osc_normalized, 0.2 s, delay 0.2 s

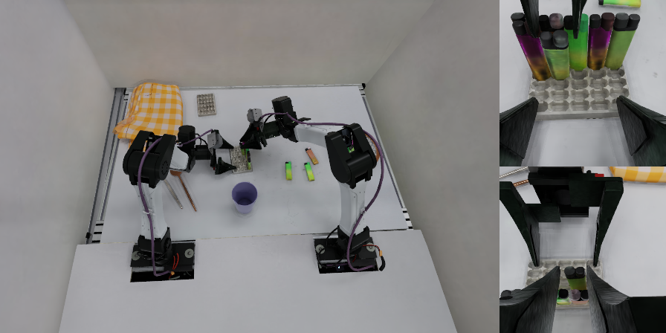R 379 32 96, -10 96 -26, 99 11 1, 27. L 362 74 27, 10 -98 -17, -99 -10 0, 90. Camera -153 38 917, 47 -3 -88, -4 -100 2

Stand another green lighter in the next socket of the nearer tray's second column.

[0.026, -0.121, 0.016, -0.116, 0.113, -0.111, 0.26, 0.003, 0.000, 0.000, 0.000, 0.000, 0.006, -0.87]
